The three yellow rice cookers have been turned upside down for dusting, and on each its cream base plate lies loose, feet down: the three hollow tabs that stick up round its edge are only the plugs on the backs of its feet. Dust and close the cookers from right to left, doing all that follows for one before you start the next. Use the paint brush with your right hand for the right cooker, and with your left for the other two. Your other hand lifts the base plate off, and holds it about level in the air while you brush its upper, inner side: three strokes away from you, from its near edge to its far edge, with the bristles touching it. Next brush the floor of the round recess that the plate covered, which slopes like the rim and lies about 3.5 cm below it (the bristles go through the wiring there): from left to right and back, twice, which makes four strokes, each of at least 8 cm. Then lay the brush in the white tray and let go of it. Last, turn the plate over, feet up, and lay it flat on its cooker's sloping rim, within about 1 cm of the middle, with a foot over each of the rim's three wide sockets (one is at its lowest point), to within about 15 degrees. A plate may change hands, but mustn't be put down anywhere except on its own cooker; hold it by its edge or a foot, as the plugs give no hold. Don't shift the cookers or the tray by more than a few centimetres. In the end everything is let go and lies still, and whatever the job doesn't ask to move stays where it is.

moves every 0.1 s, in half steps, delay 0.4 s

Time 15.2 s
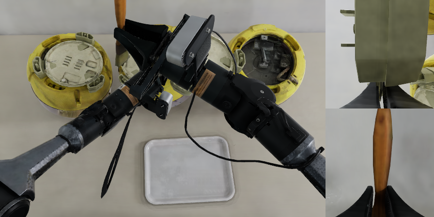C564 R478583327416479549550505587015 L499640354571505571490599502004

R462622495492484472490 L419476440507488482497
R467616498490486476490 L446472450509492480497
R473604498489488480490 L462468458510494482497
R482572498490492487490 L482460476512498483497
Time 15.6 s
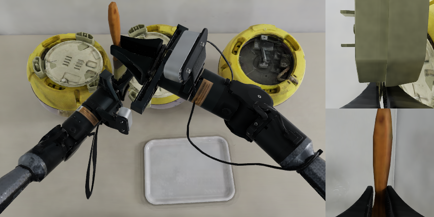C564 R476590323411483542543500590015 L473644346559507580490599498004

R487544498494494491490 L493452490512500483497
R492528500494496494490 L501448499512502483497
R494524500496496496490 L504448499513502485497
R493524501496498496490 L504450499513502485497
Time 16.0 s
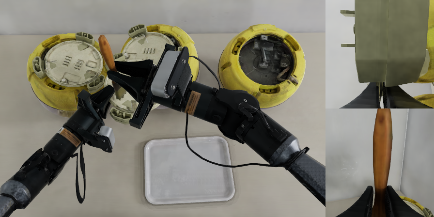C564 R472605322407495537537499593015 L462648338554509584491600495004

R494522503496498496490 L503450500513502485497
R494520503 L503456500511502486497
R496516501 L501466501509500489497
R500508500 L500480503506500494497
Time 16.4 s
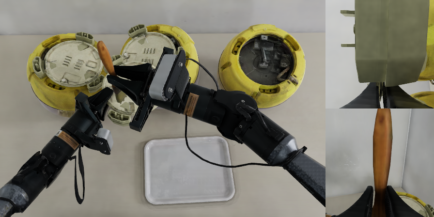C564 R471607322407496535535498594015 L462647337554508584492600496004

L500490503
hold
hold
hold
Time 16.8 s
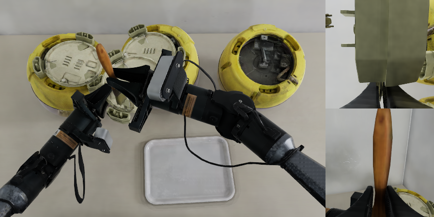C564 R470609322406498535535499594015 L462643337555501584498600500004

hold
R501520499
R501540499
R503548500
R501542501
R501524513
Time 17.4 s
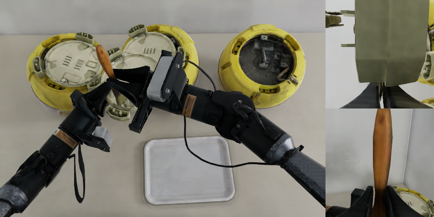C564 R470610322406499534534499594015 L462641337555500584499600501004

R501512524
R502510559
R503508595
R505504626
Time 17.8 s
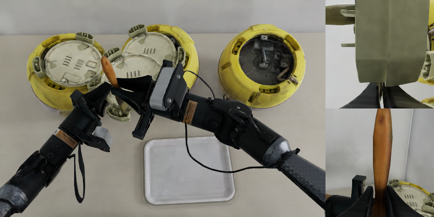C564 R471616321406499534534499594015 L462642337555500584498600501004

R505504640500502500490
R505502634 L500496500
R504502625 L500496500
R502502591 L500496500
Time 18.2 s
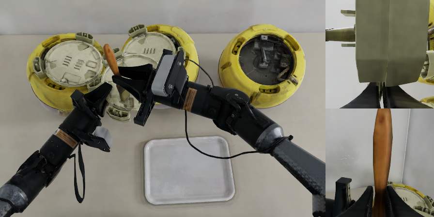C564 R471617331406497534534499594015 L462642337554501584498600501004

R502504562 L500496500
R502474531 L500496500
R504444516 L501496499
R506442469
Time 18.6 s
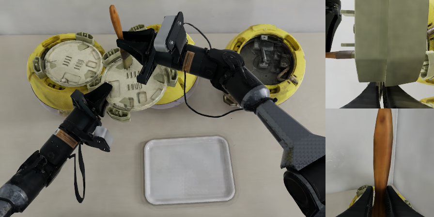C564 R471617353406497534534501594015 L462642337555501584498600500004

R509448429501504499490 L499504499
R513466376 L497508500
R511478336503502500490 L500508500
R509494340 L500508500
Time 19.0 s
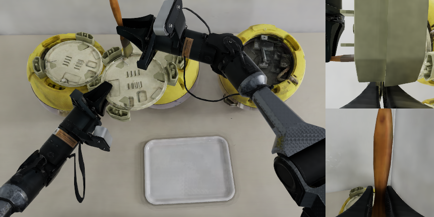C564 R471614357406498533533501594015 L462641337555499584499600502004

R510502364 L497508500
R510518418 L497508500
R508532459 L500506500
R504534487 L500506500
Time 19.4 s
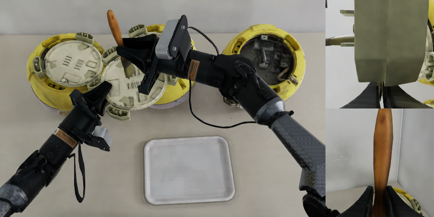C564 R473611337406501533533501594015 L462641337555498584499600502004

R503534497 L500504500
R503514506
R503508517 L501496499
R502504554 L501494499
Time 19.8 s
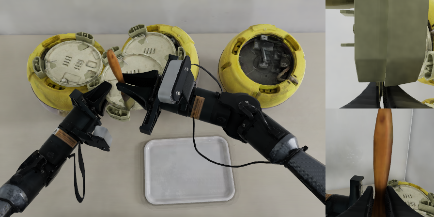C564 R474615323406500533533501594015 L462641337555499584499600502004

R502502588 L501494499
R504502622501504499490 L501494499
R505502637 L501494499
R505502634 L501494499
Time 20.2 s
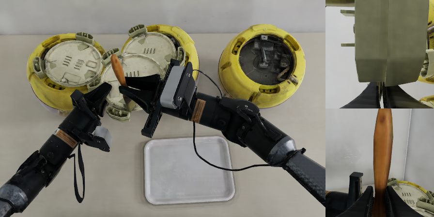C564 R475617323406498534534500594015 L462642338554501584497600501004

R505500626 L501494499
R503502592 L500494500
R502502562 L500496500
R501472533
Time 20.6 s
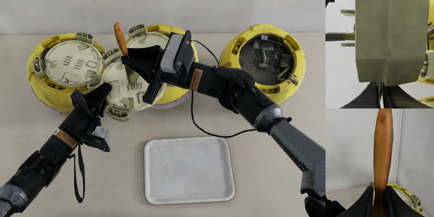C564 R475617343406497535535500594015 L462642337554501584498600500004

R501442516 L501496501
R506442469
R511448428 L499504501
R513466373 L499508501
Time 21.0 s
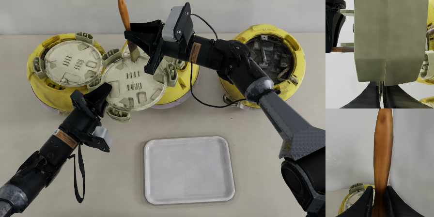C564 R475617357406498534534500594015 L462642337555500584499600500004

R509478335503502500490 L499508501
R509492340 L499508501
R512500366 L499508501
R510518421 L499506501
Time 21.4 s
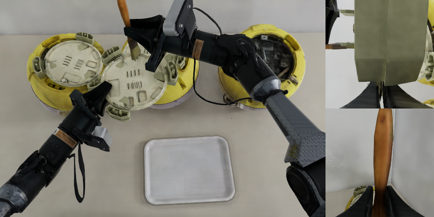C564 R476612354406500534534502594015 L462641337555499584500600502004

R506532460 L499506501
R504538487 L497504503
R504534496 L499502501
R503514506
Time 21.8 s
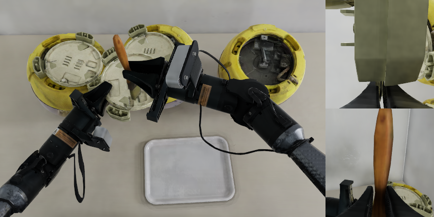C564 R477611325405500533533501595015 L462641337555499584499600502004

R501506516
R502502554 L501496499
R502502588501502501490 L500496500
R504500622 L501496499
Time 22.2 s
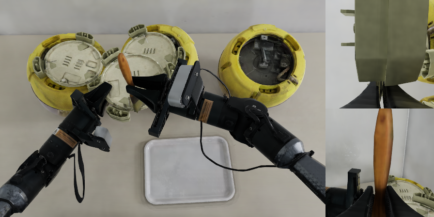C564 R478617323406499535535500594015 L462642337554501584497600501004

R505500637 L501496499
R505500634
R504502625
R503502592 L500496500
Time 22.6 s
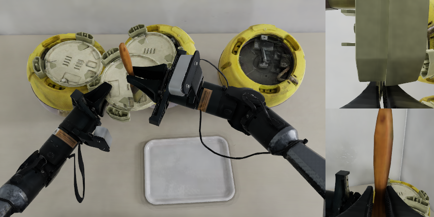C564 R478617331406497534534500594015 L462642338554501584498600501004

R502502562
R502472531 L500496500
R503442514 L501496499
R504448507
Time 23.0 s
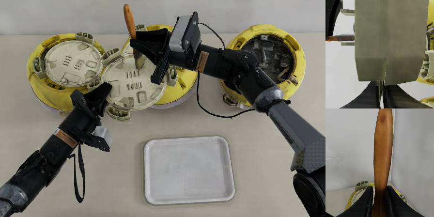C564 R478617351406497535535501594015 L462642337554501584498600500004

R506464506
R506482509
R506486509 L499504501
R504486507504504501490 L499504501
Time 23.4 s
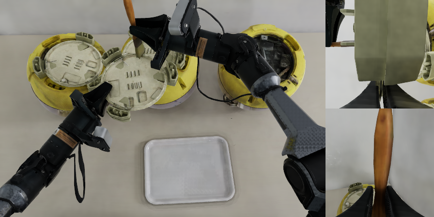C564 R478615358406499534534500594015 L462642337555499584499600501004

R504486507504504501490 L499504501
R504490504 L499504501
R504492504
R503494503
